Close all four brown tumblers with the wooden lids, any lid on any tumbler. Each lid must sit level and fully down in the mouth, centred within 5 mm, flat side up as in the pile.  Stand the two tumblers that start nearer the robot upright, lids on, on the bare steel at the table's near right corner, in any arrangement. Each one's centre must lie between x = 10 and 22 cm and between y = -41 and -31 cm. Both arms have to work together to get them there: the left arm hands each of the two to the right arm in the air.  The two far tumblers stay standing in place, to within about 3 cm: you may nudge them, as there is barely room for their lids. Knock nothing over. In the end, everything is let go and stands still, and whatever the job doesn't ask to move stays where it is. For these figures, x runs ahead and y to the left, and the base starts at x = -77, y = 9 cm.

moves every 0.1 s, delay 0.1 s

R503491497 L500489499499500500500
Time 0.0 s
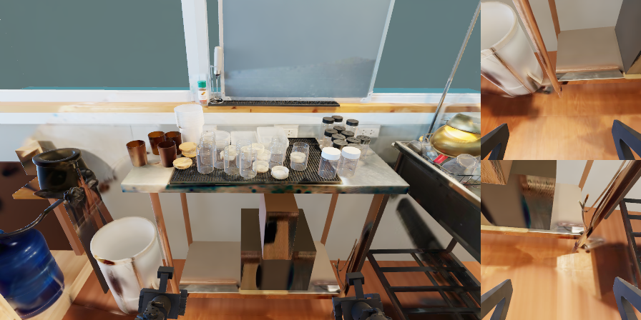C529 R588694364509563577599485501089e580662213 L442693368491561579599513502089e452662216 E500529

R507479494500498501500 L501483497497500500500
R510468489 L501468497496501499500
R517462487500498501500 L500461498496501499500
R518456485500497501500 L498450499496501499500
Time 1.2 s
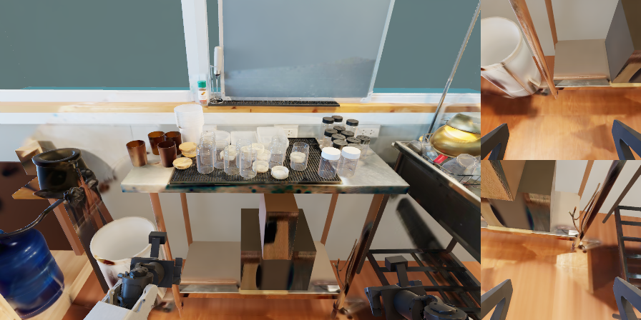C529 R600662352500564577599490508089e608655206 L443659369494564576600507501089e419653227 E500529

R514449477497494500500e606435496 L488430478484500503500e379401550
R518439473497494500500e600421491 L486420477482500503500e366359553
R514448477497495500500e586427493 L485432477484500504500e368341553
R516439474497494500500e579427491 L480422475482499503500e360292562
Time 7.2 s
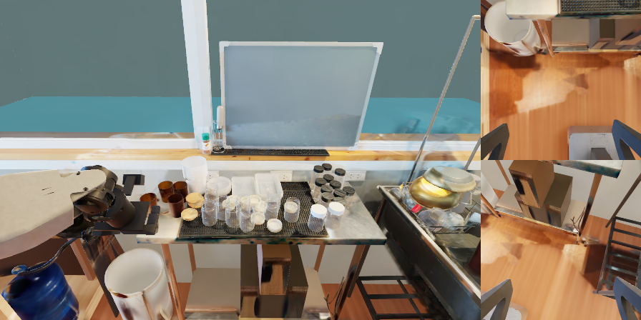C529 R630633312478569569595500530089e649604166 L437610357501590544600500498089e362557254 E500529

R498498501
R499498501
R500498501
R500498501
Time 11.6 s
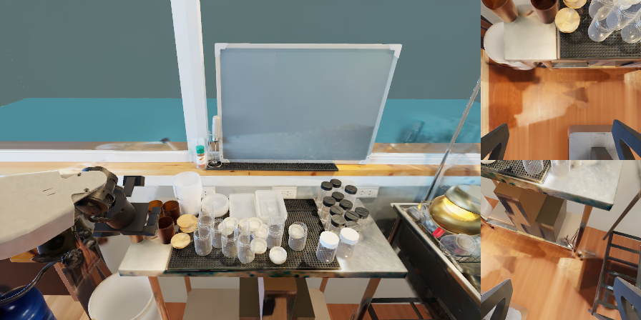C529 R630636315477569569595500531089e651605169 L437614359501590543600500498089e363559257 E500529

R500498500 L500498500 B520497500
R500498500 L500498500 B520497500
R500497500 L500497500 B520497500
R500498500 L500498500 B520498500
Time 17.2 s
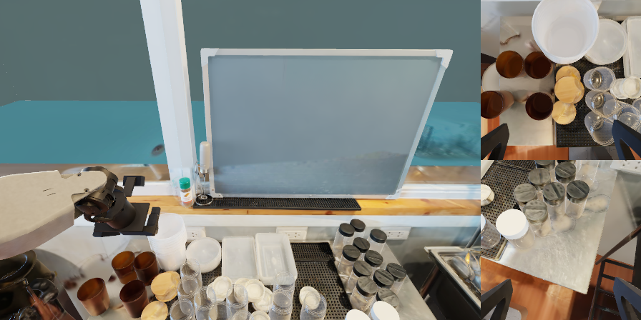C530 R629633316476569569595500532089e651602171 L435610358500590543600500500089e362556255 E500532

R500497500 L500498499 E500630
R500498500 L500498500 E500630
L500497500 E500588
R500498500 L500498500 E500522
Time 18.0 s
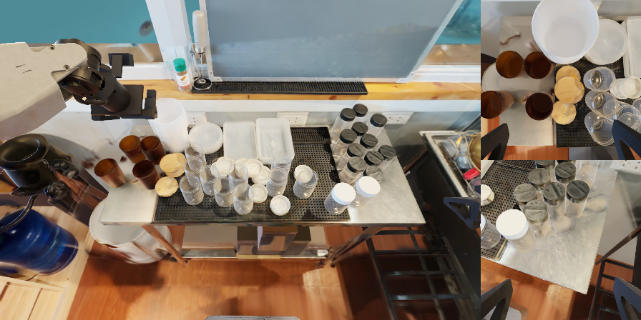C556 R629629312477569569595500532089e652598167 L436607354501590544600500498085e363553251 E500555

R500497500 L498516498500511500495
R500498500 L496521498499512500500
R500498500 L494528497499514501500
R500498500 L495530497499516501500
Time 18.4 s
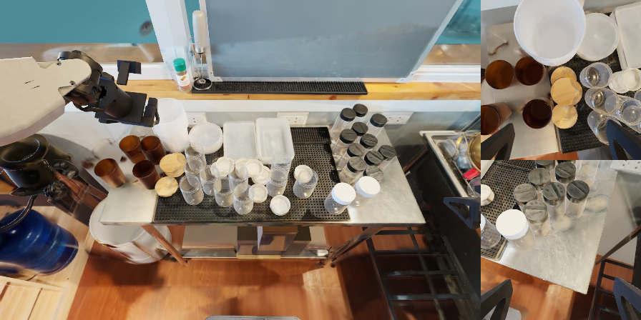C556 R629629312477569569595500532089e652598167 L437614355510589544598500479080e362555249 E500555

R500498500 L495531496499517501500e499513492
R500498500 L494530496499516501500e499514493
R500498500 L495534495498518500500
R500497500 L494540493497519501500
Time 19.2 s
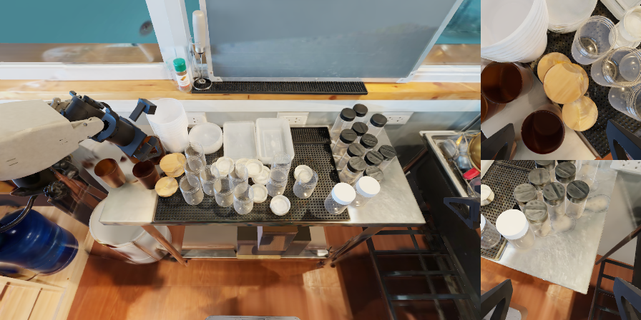C556 R629629312477569569595500532089e652598167 L435638353528590533576500435080e362562247 E500555

R500498500 L501515501500509500500e503512502
R500498500 L502518499500508500500
R500498500 L502524496498507500500
R500498500 L502520497498506500500
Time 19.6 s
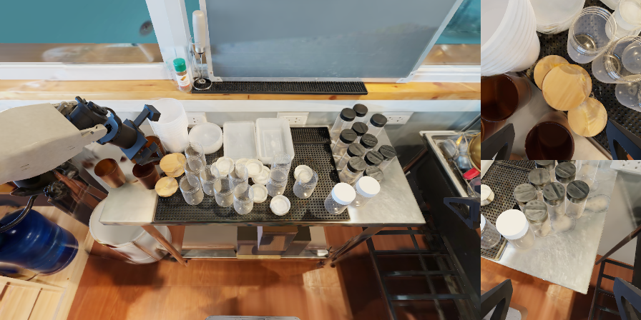C556 R629629312477569569595500532089e652598167 L435645353531590529567501426080e363565249 E500555

R500498500 L503510502500505500500
R500498500 L503506503
R500498500 L503506503e503508501
R500498500 L503506502e503509501
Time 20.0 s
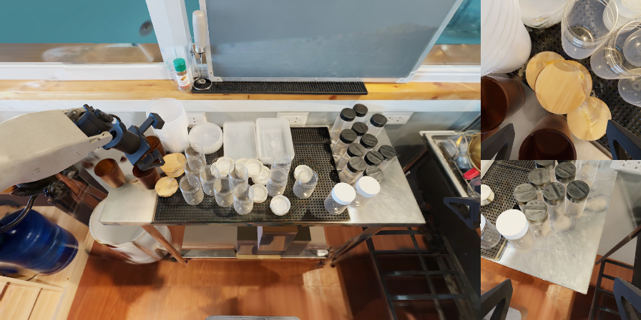C556 R629629312477569569595500532089e652598167 L436649354533590529564501423080e364567250 E500555

R500498500 L503511498
R500498500 L503512497
R500498500 L503507499
R500498500 L502501501
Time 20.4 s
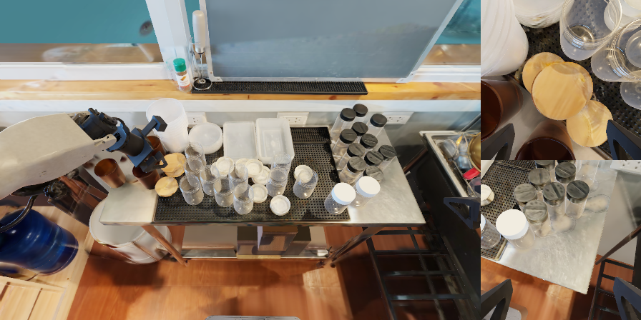C556 R629629312477569569595500532089e652598167 L436652354533590528564500423080e365569251 E500555

R500498500
R500498500
R500498500
R500498500
R500497500
R500497500
R500498500
R500498500
R500498500
R500498500
R500498500
R500498500
R500498500 L502505502
R500498500 L504512503
R500498500 L506518504
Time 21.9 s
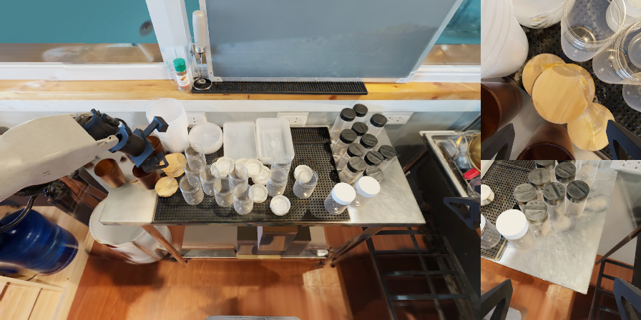C556 R629629312477569569595500532089e652598167 L437654355532590528564501423080e366570252 E500555

R500498500 L508519503
R500498500 L505514502
R500497500 L505510502
R500498500 L504508503
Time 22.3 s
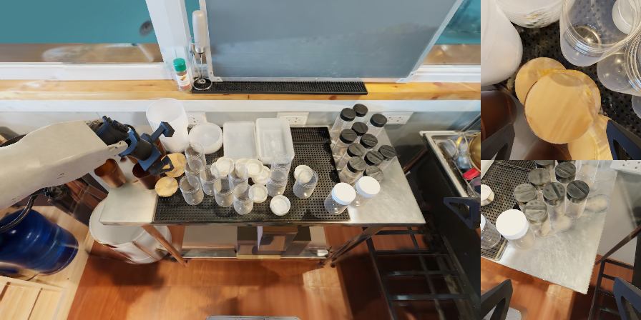C556 R629629312477569569595500532089e652598167 L439660357533590528564501423080e368573255 E500555

R500498500 L504508503e504508502
R500498500 L504508501e504508501
R500498500 L503507498
R500497500 L502507497
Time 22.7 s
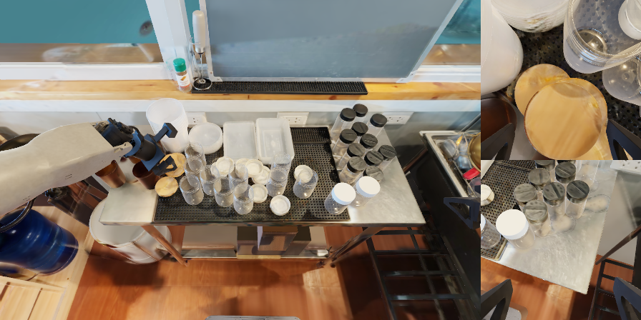C556 R629629312477569569595500532089e652598167 L440663358533590529564501423080e370576256 E500555

R500498500 L502504501
R500498500 L502505501
R500498500 L503505501
R500497500 L502502500
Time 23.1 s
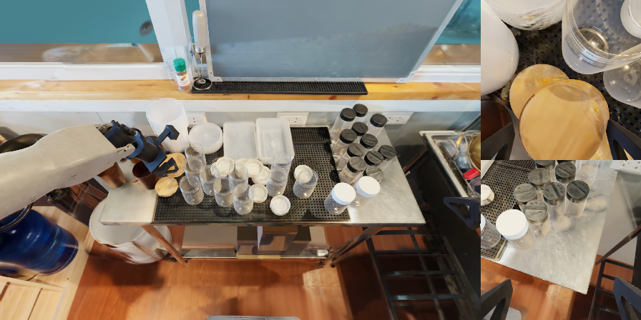C556 R629629312477569569595500532089e652598167 L441666359533590528564500423080e370577257 E500555

R500498500
R500498500 L500498500
R500498500 L500498500
R500497500 L500498500
R500497500 L499498500
R500498500 L499498500
L500498500
R500498500 L500498500
R500498500 L500498500
R500498500 L500497500
R500498500 L500497500
R500498500 L500497500
R500498500 L500498500500500500460
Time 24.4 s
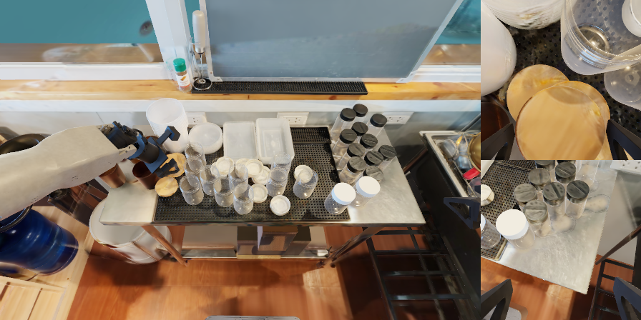C556 R629629312477569569595500532089e652598167 L441667359533590528564500423080e371578257 E500555

R500498500 L500498500500500500460
R500498500 L500498500500500500460
R500498500 L500497500500500500460
R500498500 L500498500500500500460
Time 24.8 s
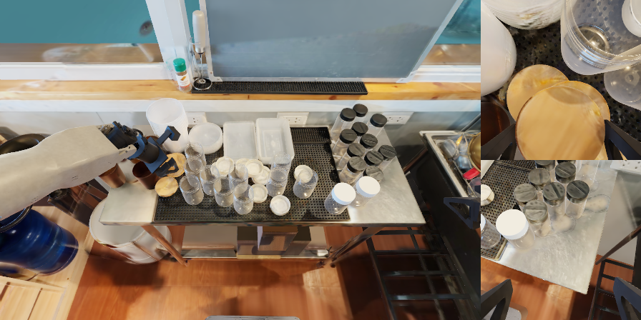C556 R629629312477569569595500532089e652598167 L441667359533590528564500423073e371577257 E500555

R500498500 L500492501
R500498500 L500485502
R500498500 L501477500500498500490
R500498500 L503470498501495499490
R500498500 L501466494501492499490
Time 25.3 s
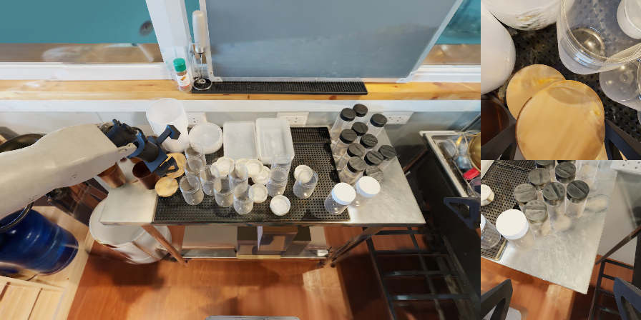C556 R629629312477569569595500532089e652598167 L442662358532590528566500425073e370576256 E500555

R500498500 L497467489500489500490
R500498500 L491474484500488500490
R500498500 L487479482500488500490
R500497500 L482487478499488501490
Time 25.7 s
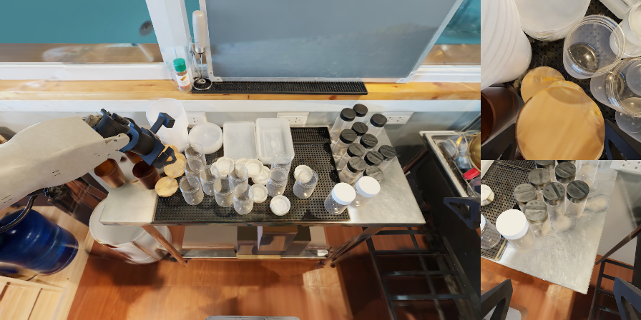C556 R629629312477569569595500532089e652598167 L441650356528589535576501435073e366573251 E500555

R500497500 L480489478499488501490
R500498500 L480488479499488500490e488482478
R500498500 L479486482499488500490e489481478
R500497500 L478485486500487500490
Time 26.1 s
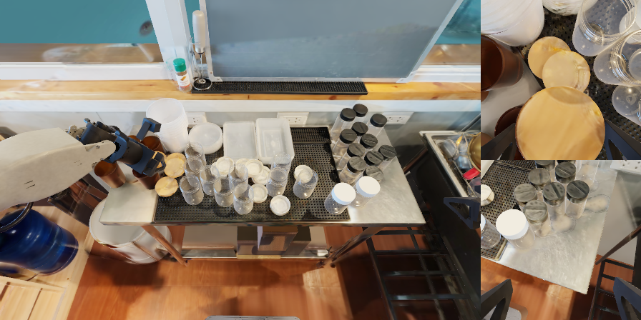C556 R629629312477569569595500532089e652598167 L434649346521591536586500449073e362569242 E500555

R500498500 L480486490502488500490
R500498500 L488494491501493500490
R500498500 L491503492500495500490
R500498500 L492507495500496500490
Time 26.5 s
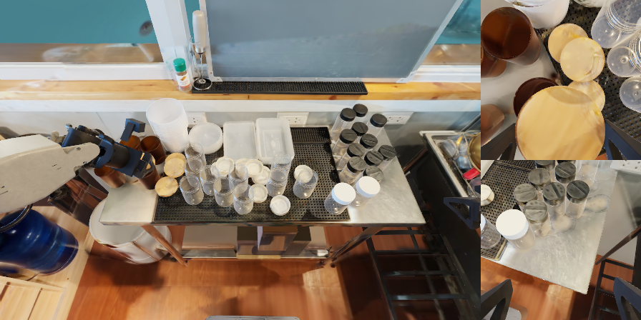C556 R629629312477569569595500532089e652598167 L428645343516590540592501461073e359566236 E500555

R500498500 L493508495499496499490
R500498500 L494505496
R500498500 L495504499
R500498500 L497504501
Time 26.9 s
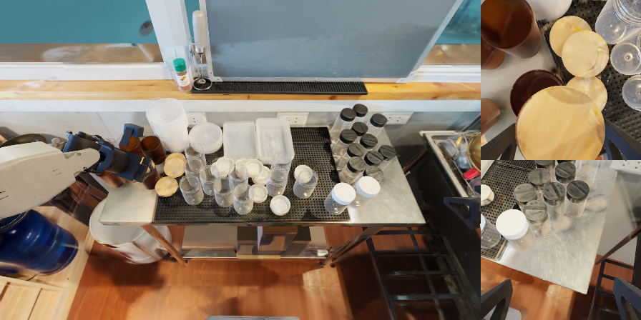C556 R629629312477569569595500532089e652598167 L427648342516590540593500464073e359566235 E500555

R500498500 L497505502
R500498500 L499506501
R500498500 L500507501
R500498500 L501504501
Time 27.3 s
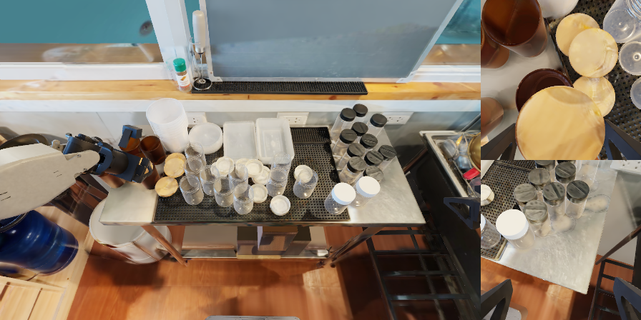C556 R629629312477569569595500532089e652598167 L425651343515590540594500465073e359567235 E500555

R500498500
R500498500
R500498500 L501498500
R500498500 L501498500
R500498500 L500498500
R500498500 L500498500
R500497500 L500498500
R500498500 L500498500
R500498500 L500498500
R500498500 L500498500
R500498500 L500498500
R500497500 L500497500
R500498500 L500498500
R500497500 L497500507501500501490
R500498500 L495502514
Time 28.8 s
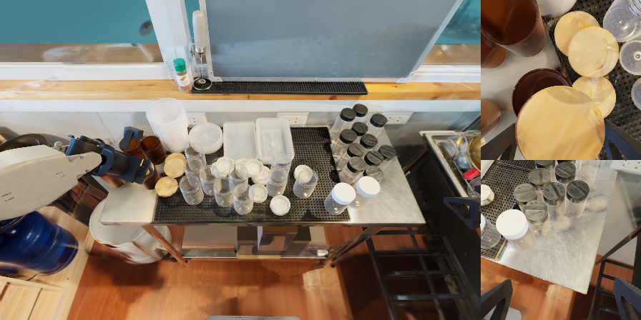C556 R629629312477569569595500532089e652598167 L425652343515590540594500465073e360567236 E500555

R500498500 L494504516
R500498500 L496504514501499501490
R500498500 L498501508
R500497500 L500503504
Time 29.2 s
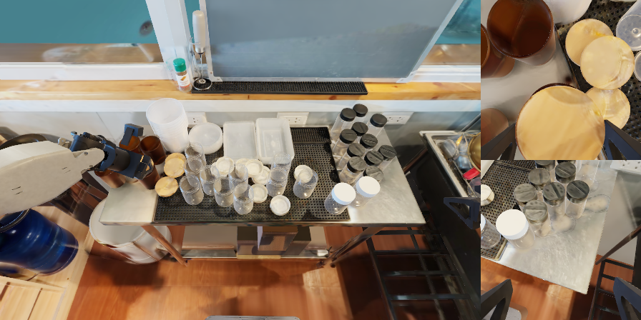C556 R629629312477569569595500532089e652598167 L423654348514590541594502465073e361569239 E500555

R500498500 L500505501
R500498500 L500505500
R500498500 L500505499
R500498500 L500505500
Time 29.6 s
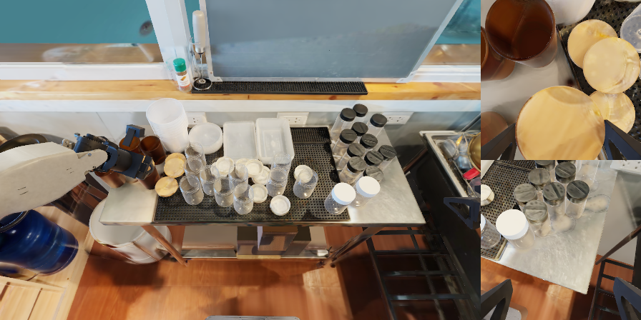C556 R629629312477569569595500532089e652598167 L423656349513590542594502466073e361570240 E500555

R500497500 L500503500
R500498500 L500503500
R500498500 L500504500
R500498500 L500503500
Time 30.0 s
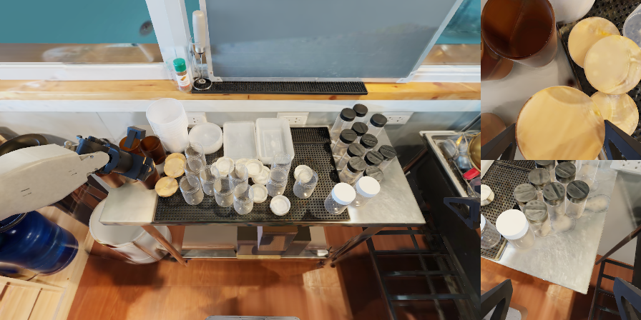C556 R629629312477569569595500532089e652598167 L423658349513590542594502466073e362570240 E500555

R500498500
R500498500
R500498500
R500498500
R500498500
R500498500
R500498500
R500498500
R500498500
R500498500
R500498500
R500498500
R500498500
R500498500 L500493501
R500498500 L500488502
R500498500 L500483503
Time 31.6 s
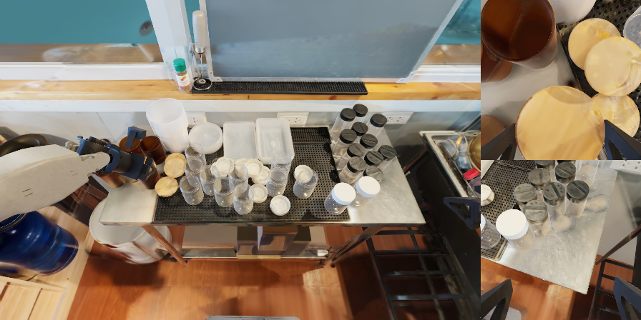C556 R629629312477569569595500532089e652598167 L423658349513590542594502466073e362571241 E500555

R500498500 L500478504
R500498500 L500474503503500500490
R500498500 L501470501504500499490
R500498500 L502467496506499498490
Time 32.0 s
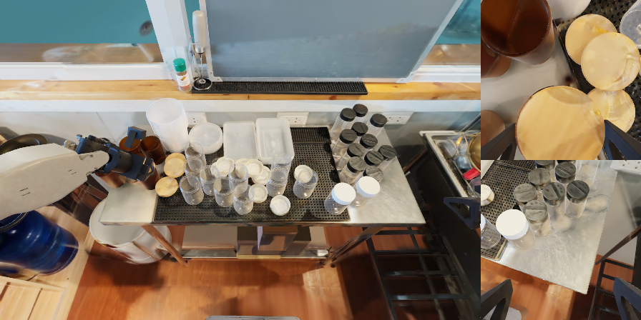C556 R629629312477569569595500532089e652598167 L424655347514590541594502465073e361569239 E500555

R500498500 L502466493507499498490
R500498500 L504473488508500497490
R500498500 L503480487508500497490
R500498500 L501486491506500498490
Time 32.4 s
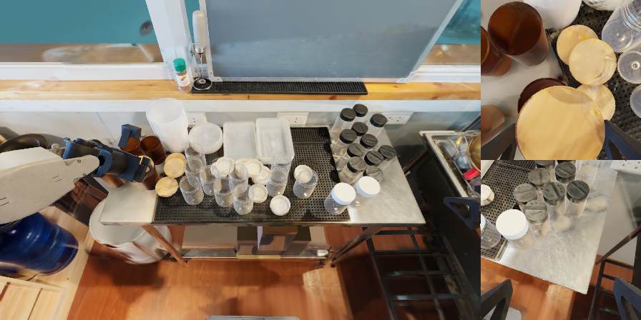C556 R629629312477569569595500532089e652598167 L426648343516586548594502465073e359566233 E500555

R500498500 L500495493504499499490
R500498500 L500499497504499499490
R500498500 L500499498504500499490
R500498500 L499498501
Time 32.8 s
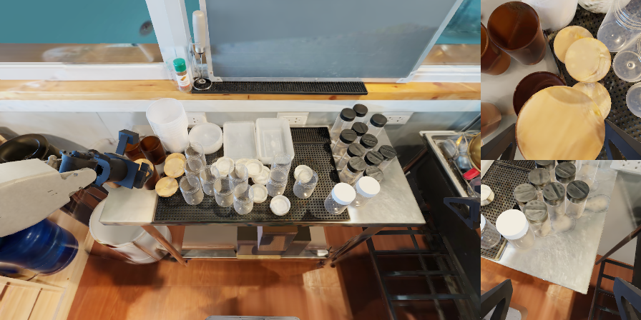C556 R629629312477569569595500532089e652598167 L427650340518583552594502466073e358565230 E500555

R500498500 L498497504
R500498500 L499497506
R500498500 L499497506
R500498500 L500498506
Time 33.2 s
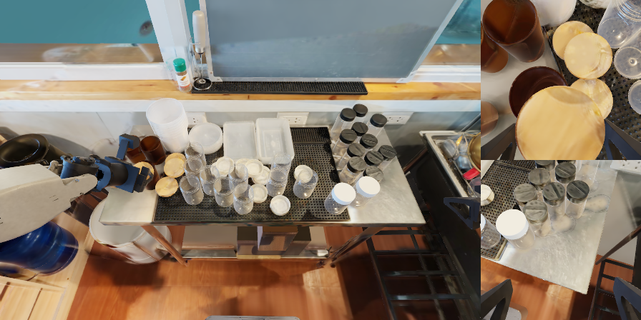C556 R629629312477569569595500532089e652598167 L426652340518583553594502466073e358565229 E500555

R500498500 L501495505
R500498500 L501492505
R500498500 L501490505
R500498500 L501490505
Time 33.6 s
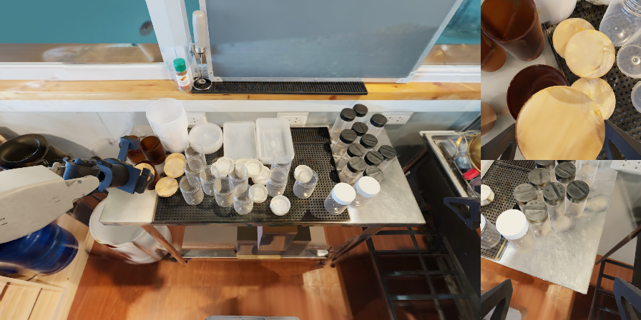C556 R629629312477569569595500532089e652598167 L426653340518583553594502465073e358566230 E500555

R500498500 L500492503
R500497500 L500494502
R500498500 L500494503
R500498500 L500495502
R500497500 L500496501
R500498500 L500497500
R500498500 L500498500
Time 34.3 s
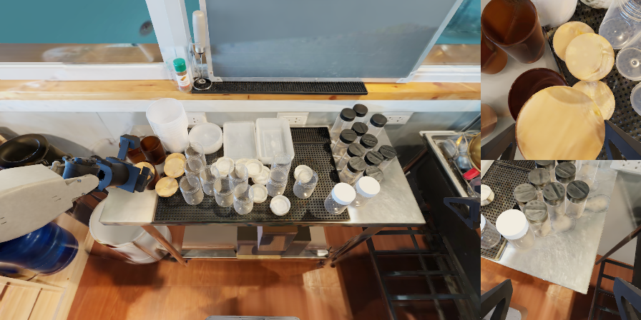C556 R629629312477569569595500532089e652598167 L426653340518583553594502465073e358566230 E500555

R500498500 L500498500
R500498500 L500498500
R500498500 L500498500
R500498500 L500498500
R500498500 L500498500
R500498500 L500498501
R500498500
R500498500 L500498500
R500498500 L499498500
R500498500 L497500507499500499490
R500498500 L494501515
R500498500 L492502519
R500498500 L495503517499500500490
R500498500 L498503509
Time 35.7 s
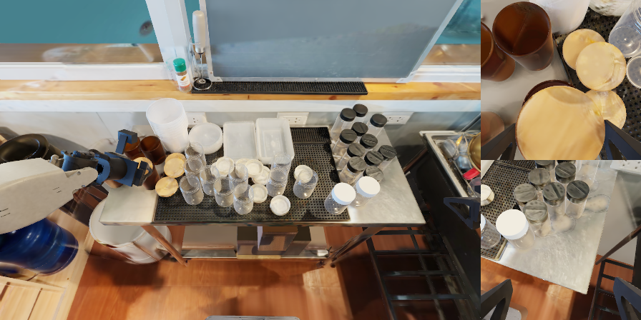C556 R629629312476569569595500532089e652598167 L423653346519583553594501466073e359567232 E500555

R500498500 L501505504
R500498500 L500506502
R500498500 L501506501
R500498500 L501506499
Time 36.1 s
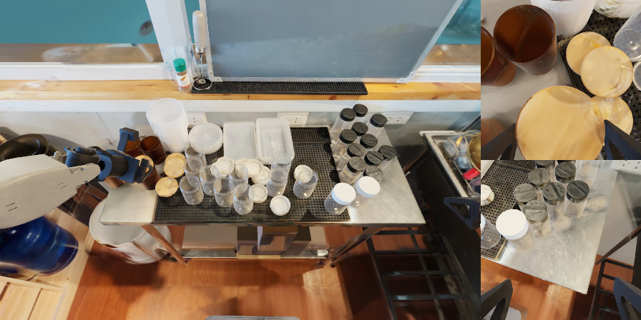C556 R629629312476569569595500532089e652598167 L423655348519583553594501466072e360568235 E500555

R500498500 L501507499
R500498500 L501507498
R500498500 L501509497
R500498500 L502509498
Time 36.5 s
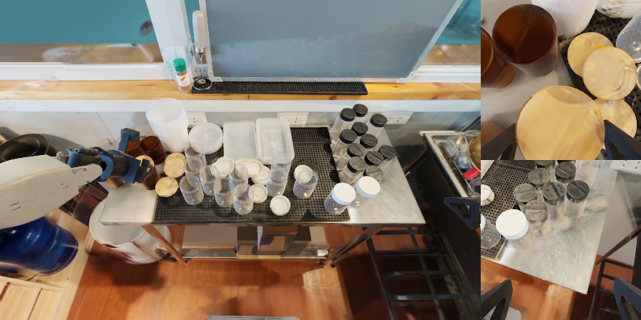C556 R629629312476569569595500532089e652598167 L423656349519583553594501466072e360569235 E500555

R500498500 L501507498
R500498500 L501505497
R500498500 L501505496
R500498500 L500504496
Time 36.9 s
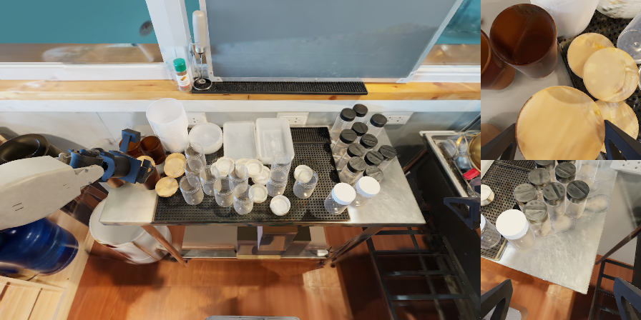C556 R629629312476569569595500532089e652598167 L423657349519582554594501466072e360569236 E500555

R500498500 L501504496
R500498500 L501504496
R500498500 L501504497
R500498500 L501503497
R500498500 L500503496
R500498500 L500503496
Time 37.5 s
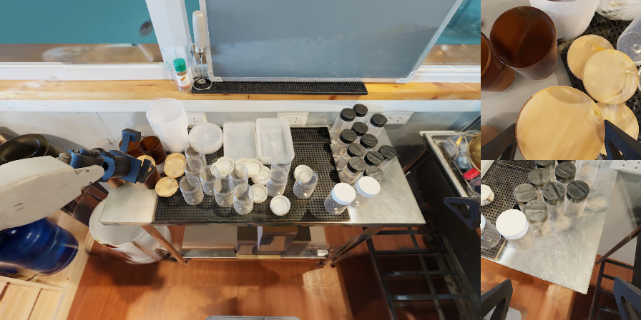C556 R629629312477569569595500532089e652598167 L423657350519582554594501466072e360569236 E500555

R500498500 L500502497
R500498500 L500502496
R500498500 L500502496
R500497500 L500502497
R500498500 L500502497
R500498500 L500502497
R500498500 L500502497
R500498500 L500502497499500500517
R500498500 L500502497499500500517
R500498500 L500502497499500500515
R500498500 L501495502
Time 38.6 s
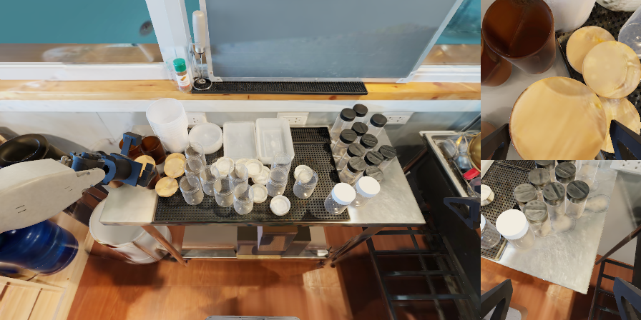C556 R629629312477569569595500532089e652598167 L423662346519584551594500465087e360570236 E500555

R500498500 L500489506
R500498500 L500491505
R500498500 L499494503
R500498500 L499496503504500498500
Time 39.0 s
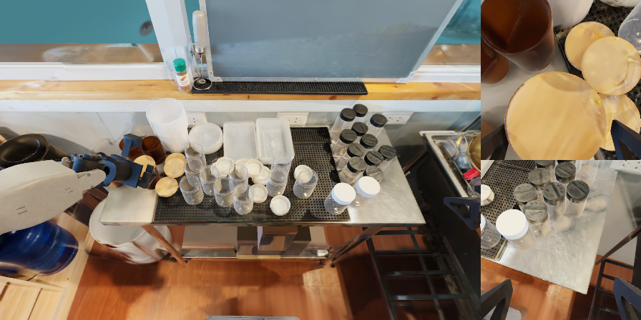C556 R629629312476569569595500532089e652598167 L423660347519583552594500466087e360570236 E500555

R500498500 L499496504508500497500
R500498500 L499501502510500497500
R500498500 L497507498511499497500
R500498500 L498511495511500496500
